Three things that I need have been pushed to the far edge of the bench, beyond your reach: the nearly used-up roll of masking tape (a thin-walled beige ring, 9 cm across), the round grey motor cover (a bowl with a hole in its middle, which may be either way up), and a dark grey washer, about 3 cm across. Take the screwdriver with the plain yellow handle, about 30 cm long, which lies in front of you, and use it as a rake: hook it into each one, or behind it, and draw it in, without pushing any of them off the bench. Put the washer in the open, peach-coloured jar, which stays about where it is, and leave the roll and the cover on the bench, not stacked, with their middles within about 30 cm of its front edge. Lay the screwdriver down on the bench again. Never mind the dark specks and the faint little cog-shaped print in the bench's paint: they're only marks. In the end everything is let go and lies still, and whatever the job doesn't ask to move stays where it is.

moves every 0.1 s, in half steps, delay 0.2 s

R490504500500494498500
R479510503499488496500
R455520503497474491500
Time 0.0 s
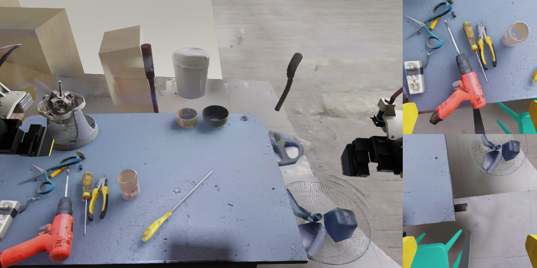C541 R585606341502590543600502491095 L409605356506589544600497491094

R437526504498462486500
R427528503501454482494
R426526505503452480494
R430526507503452480495
R432528509503452478500
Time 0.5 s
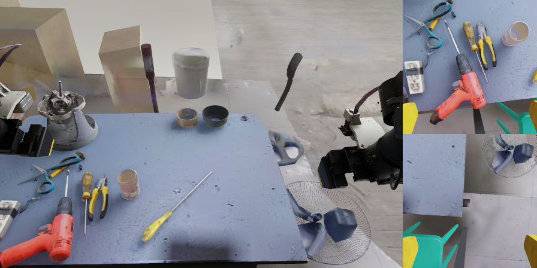C541 R572613341497592539599497515089 L409605356506589544600497491094

R431530511503452478500
R430528509503452478500
R429528511503452480494
R429530511503452480494
R429536513501452480494
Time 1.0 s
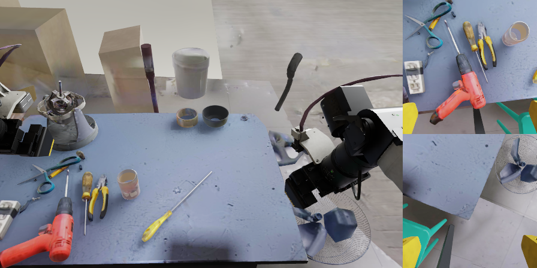C541 R555619342494593537587487547085 L409605356506589544600497491094

R427538513499450480500
R427538513499450480500
R427538513501450480500
R427540511501450480495
R425538510501450480495
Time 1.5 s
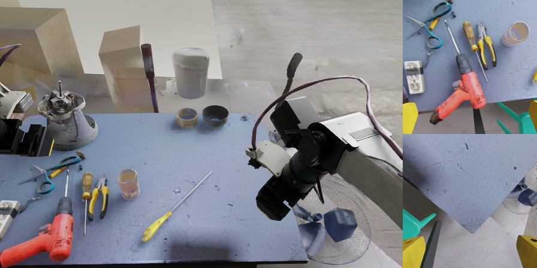C541 R539627343492594534565479573079 L409605356506589544600497491094

R425538512499450480494
R425538512499448478500
R423534514501448480500
R421524516505448483500
R418520517504448485495
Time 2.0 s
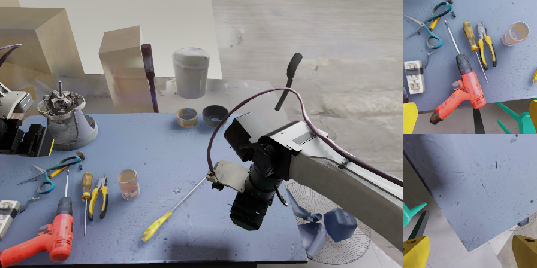C541 R526636343493596528538477589071 L409605356506589544600497491094

R419522515504446485495
R419526515503446482495
R419528511501446482500
R419526511501446482495
R420528510501446482500
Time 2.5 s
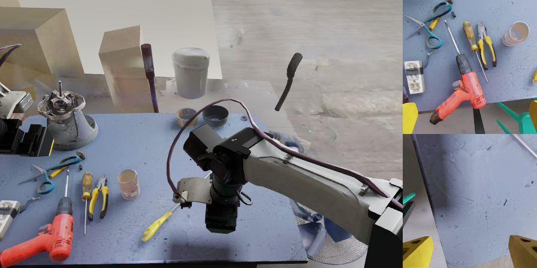C541 R508644345494597525501475597065 L409605356506589544600497491094

R420528510501446482500
R422532508499444480500
R422532506497444479495
R427534501498444477495
R432536497496444475495
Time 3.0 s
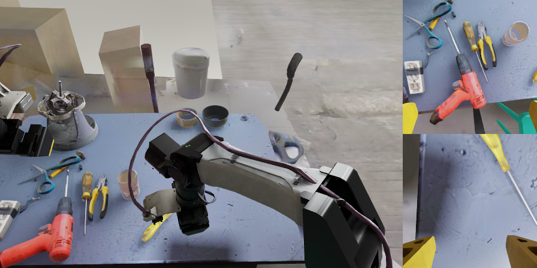C541 R490651348495597523467476592059 L409605356506589544600497491094

R436536494494446475500
R460526494495460479500
R471524491495464479500
R480522489495466479500
R473520492495468481500
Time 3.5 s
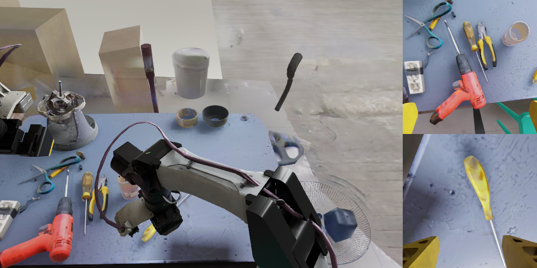C541 R476657350496598522442480579054 L409605356506589544600497491094

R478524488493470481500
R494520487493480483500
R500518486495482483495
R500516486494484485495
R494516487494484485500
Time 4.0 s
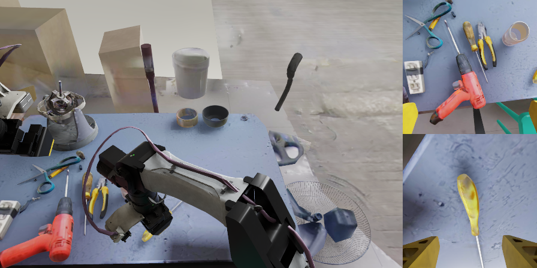C541 R470659351498598521430483570052 L409605356506589544600497491094

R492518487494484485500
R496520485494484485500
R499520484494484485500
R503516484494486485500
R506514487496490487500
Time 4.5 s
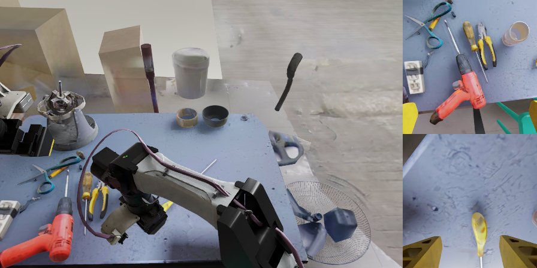C541 R466661351498598521425485564050 L409605356506589544600497491094

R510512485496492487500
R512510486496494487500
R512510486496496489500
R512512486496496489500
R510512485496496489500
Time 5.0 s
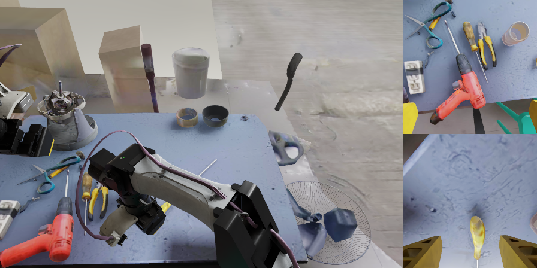C541 R465661351499598521423486562050 L409605356506589544600497491094

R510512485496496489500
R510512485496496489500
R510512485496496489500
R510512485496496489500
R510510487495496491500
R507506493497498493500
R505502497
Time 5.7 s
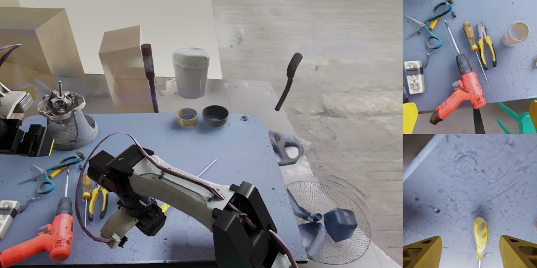C541 R466662349502598519422489561050 L409605356506589544600497491094

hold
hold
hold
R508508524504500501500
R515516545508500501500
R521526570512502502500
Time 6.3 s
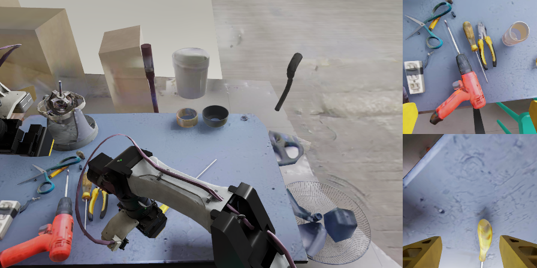C541 R467662349503598519421491561050 L409605356506589544600497491094

R529534588514504502500
R529532596515504504500
R520546578512502502500
R510552554508500501500
R502554537506500501500
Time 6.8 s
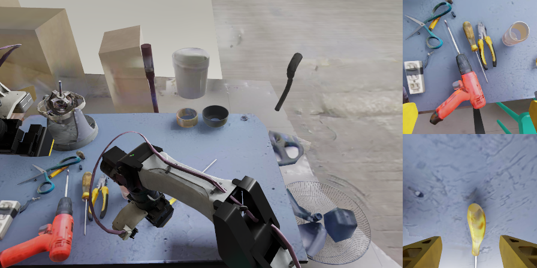C541 R471667362503597525422486561050 L409605356506589544600497491094

R502548525
R502534523
R501528520504500503492
R503526519504502503492
R507530517
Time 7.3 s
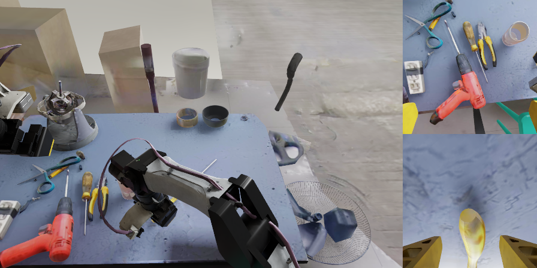C541 R471674365503596527422485560046 L409605356506589544600497491094

R509532518
R509530520
R509528520
R512522516
R510516514
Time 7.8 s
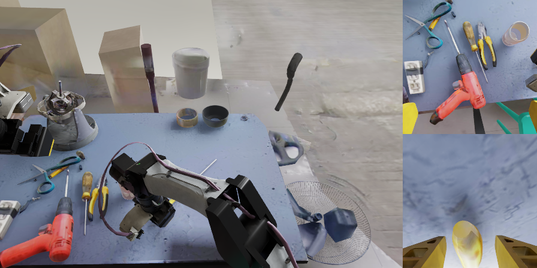C541 R470677366502596528421485560042 L409605356506589544600497491094

R510512514
R510512512
R510512514
R510512514
R510512514
R510512512
R510512512
R510512512
R516506517
R519502523
R517506521500502500484
R516508517500502500484
R509508509500502500467
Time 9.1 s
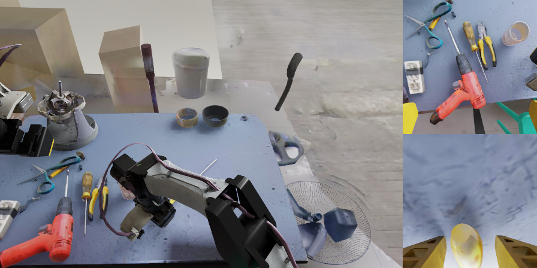C541 R471678367502596528422485560034 L409605356506589544600497491094

R502508502500500502474
R502508502500500500478
R502508500500500500479
R502508500500500500479
R509480497
R514452490
R521406485500502502490
R527362480501504506490
R517330495505510521490
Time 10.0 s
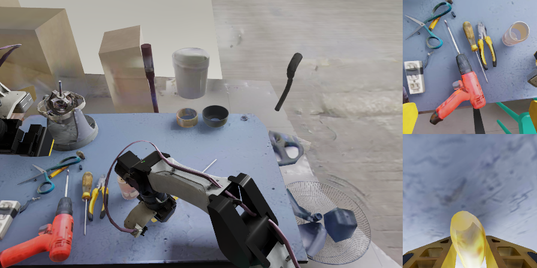C541 R473678368503596527422486561023 L409605356506589544600497491094

R503346505510510526490
R493350519512516536490
R495378530510522542490
R491388541509528548490
R490384551510530554490
